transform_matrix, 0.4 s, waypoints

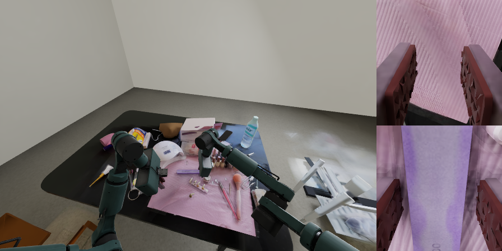R 568 -74 16, 0 12 -99, -100 0 0, 32. L 440 108 126, 3 -31 -95, -100 -10 0, 20. Base. Camera 156 0 654, 79 -1 -61, -1 -100 0
right matrix: 0.001 -1.000 0.000 0.568 -0.992 -0.001 0.125 -0.074 -0.125 0.000 -0.992 0.016; gripper: 0.032
left matrix: 0.093 -0.995 0.033 0.440 -0.947 -0.099 -0.307 0.108 0.308 -0.003 -0.951 0.126; gripper: 0.020
base: 0.000 0.000 0.000

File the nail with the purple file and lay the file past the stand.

right matrix: 0.009 -1.000 0.003 0.558 -0.992 -0.009 0.126 -0.078 -0.126 -0.004 -0.992 0.050; gripper: 0.030
left matrix: 0.093 -0.995 0.034 0.439 -0.946 -0.099 -0.308 0.108 0.310 -0.003 -0.951 0.126
